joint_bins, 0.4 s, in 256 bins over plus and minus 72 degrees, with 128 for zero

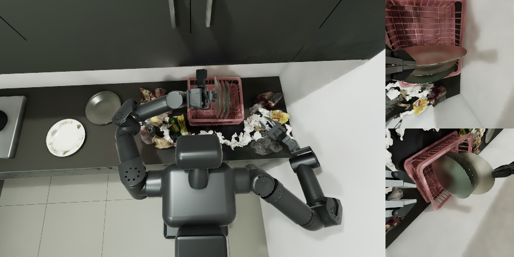R joints 67 -50 -41 -118 -24 -17 26, 334 -393 210, 80 49 -34, 59 -66 46, 22. L joints -69 23 -68 -109 139 17 73, 447 -109 307, 42 -48 -77, -21 -88 44, 2. Camera -28 18 1238, 30 -1 -95, -3 -100 0

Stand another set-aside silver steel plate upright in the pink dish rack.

128 128 128 128 128 128 128 52 130 126 126 129 125 126 129 0
